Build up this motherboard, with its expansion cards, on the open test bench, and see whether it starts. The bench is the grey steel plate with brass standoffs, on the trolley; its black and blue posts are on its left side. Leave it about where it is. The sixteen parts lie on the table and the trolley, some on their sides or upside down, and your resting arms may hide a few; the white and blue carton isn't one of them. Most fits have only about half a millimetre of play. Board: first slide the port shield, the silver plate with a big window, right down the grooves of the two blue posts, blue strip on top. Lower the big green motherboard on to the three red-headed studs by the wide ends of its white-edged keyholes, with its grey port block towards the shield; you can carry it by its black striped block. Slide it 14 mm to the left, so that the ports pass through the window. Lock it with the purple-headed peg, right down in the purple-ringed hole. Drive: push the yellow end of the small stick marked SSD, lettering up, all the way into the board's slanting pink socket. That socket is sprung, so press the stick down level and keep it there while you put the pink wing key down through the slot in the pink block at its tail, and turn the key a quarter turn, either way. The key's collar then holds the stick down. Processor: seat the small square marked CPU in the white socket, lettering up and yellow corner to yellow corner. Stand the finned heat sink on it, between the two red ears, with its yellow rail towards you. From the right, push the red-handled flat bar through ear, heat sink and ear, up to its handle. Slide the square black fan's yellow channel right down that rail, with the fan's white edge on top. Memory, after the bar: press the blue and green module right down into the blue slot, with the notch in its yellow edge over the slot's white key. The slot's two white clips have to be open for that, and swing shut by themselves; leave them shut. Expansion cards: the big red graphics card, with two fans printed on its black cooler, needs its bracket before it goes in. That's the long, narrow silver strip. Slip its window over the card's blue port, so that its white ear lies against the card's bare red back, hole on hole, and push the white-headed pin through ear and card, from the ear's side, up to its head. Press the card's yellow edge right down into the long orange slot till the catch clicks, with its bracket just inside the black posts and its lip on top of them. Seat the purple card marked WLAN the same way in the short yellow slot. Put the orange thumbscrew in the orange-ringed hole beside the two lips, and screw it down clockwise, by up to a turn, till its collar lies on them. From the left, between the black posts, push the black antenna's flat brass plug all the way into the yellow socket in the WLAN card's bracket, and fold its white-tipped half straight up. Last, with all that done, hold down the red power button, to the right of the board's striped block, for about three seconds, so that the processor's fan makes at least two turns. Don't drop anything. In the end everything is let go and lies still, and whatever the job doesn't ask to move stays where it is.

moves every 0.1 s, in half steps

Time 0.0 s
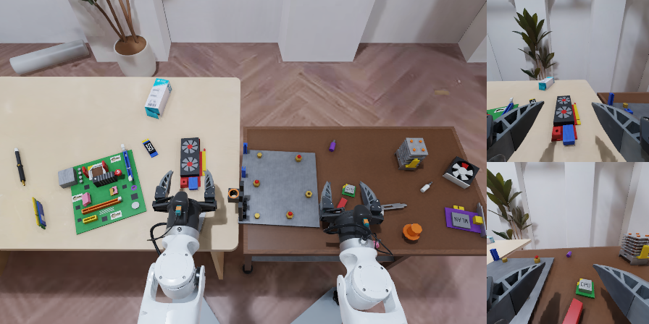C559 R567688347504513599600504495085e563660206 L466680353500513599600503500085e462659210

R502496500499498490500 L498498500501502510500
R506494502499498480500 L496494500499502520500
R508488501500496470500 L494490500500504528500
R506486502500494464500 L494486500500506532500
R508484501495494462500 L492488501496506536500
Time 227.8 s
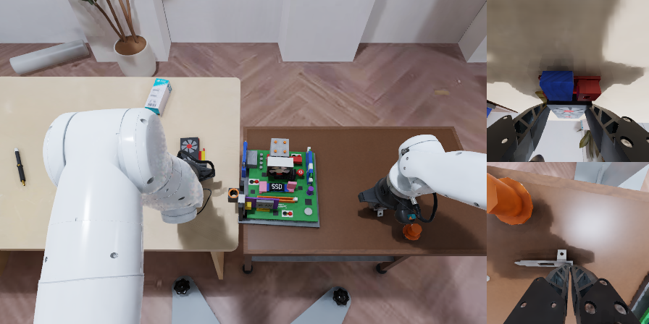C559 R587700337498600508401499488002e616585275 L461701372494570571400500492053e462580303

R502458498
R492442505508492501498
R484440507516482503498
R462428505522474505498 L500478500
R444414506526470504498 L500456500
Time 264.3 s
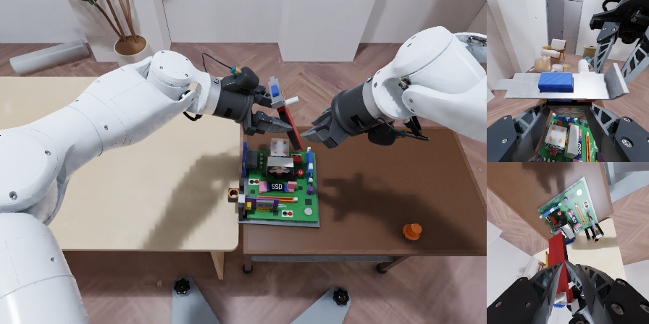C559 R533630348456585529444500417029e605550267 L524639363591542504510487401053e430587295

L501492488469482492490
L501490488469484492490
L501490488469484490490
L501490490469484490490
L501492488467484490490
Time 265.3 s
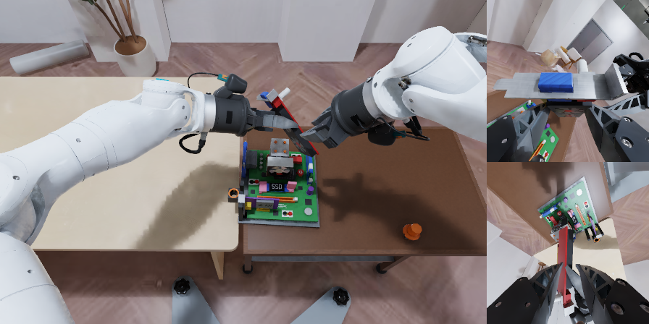C559 R533630348456585529444500417029e605550267 L525638358594531512532430435053e421593289

L501488488469488488490
L499488490469486488490
L499486488469488486490
L501486488469490486490
L501486490469490486490
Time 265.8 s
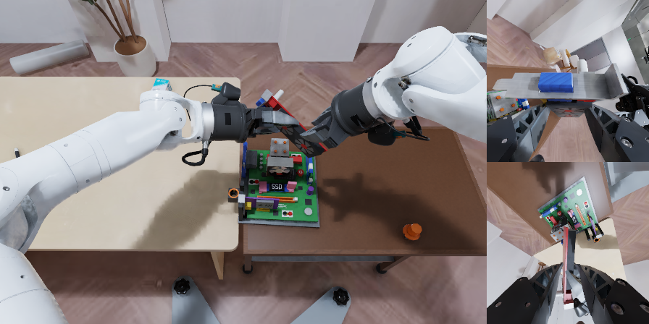C559 R533630348456585529444500417029e605550267 L525637356595525516529411465053e418595287

L499486488471490486490e485522483
L499488490477492487490e485520485
L501486492479492489490
L500486494492498495490
L500486496
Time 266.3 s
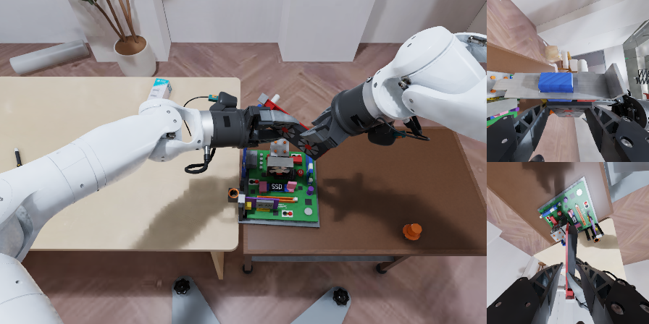C559 R533630348456585529444500417029e605550267 L525637354596522519525404485053e416597284

L500486500
L498486502
L498486502
L498488502
L498492502
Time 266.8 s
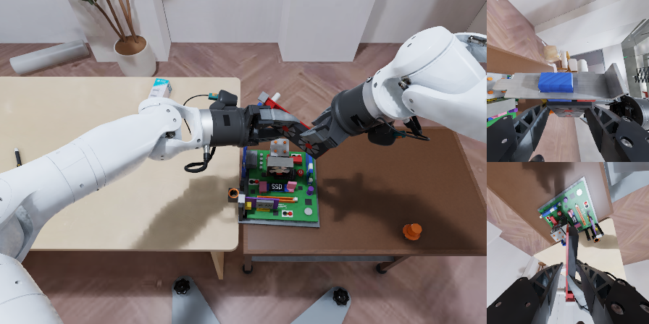C559 R533630348456585529444500417029e605550267 L525636354596521518524404483053e416597284

hold
hold
hold
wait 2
R494512504
R488522507
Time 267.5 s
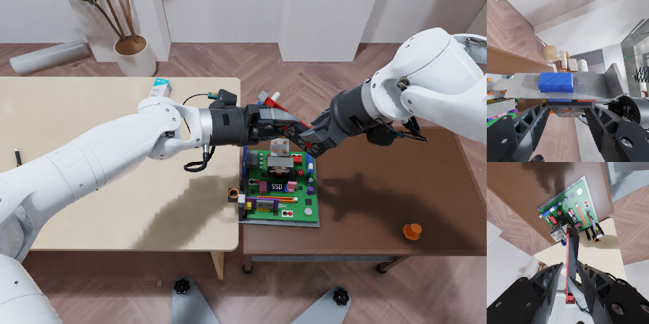C559 R533631349456585529444500417029e604550268 L525635354596521518524404483053e416597284

R485530509
R485526509
R490518507
R492514507
R492514507
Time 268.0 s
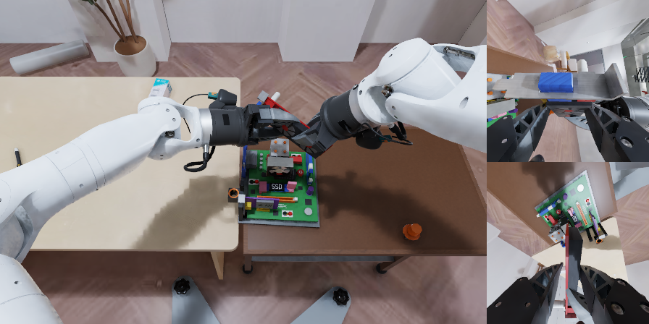C559 R530636350456585529444500417029e602552272 L525635354596521518524404483053e416597284

R492514505
R492512505
R492512505
R492512505
R492514507
